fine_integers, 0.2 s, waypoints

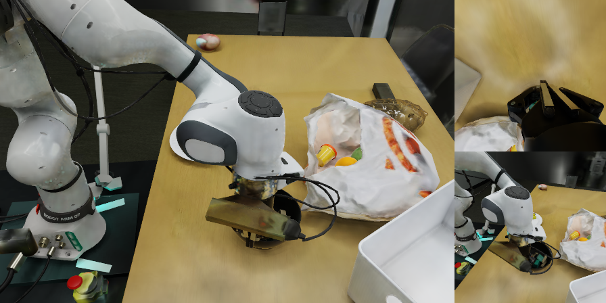R 429 -218 86, 0 0 -100, -90 43 0, 5. Camera 322 -704 752, 9 76 -65, 99 -11 1
42924,-21752,8572,16797,-26504,19,488

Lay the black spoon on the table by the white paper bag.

42645,-21444,8639,16847,-26496,-15,2
